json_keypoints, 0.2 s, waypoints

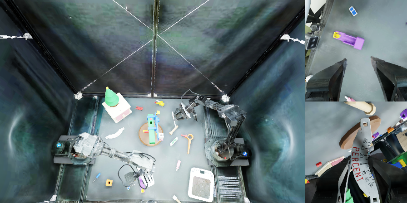R 214 -155 92, -44 70 -56, -84 -11 53, 27. L -165 53 161, -17 21 -96, 89 46 -5, 39. Camera -217 19 1256, 44 -1 -90, 1 -100 2
{"right": {"points": [267.3, -238.8, 159.9, 234.1, -152.4, 80.1, 194.8, -157.3, 104.7]}, "left": {"points": [-144.8, 27.7, 276.6, -138.5, 66.6, 159.4, -191.2, 39.4, 162.6]}}

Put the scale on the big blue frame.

{"right": {"points": [238.7, -189.4, 139.5, 185.7, -98.5, 81.0, 172.3, -99.0, 95.8]}, "left": {"points": [-144.8, 27.8, 276.4, -138.1, 67.0, 159.2, -191.5, 39.4, 162.4]}}
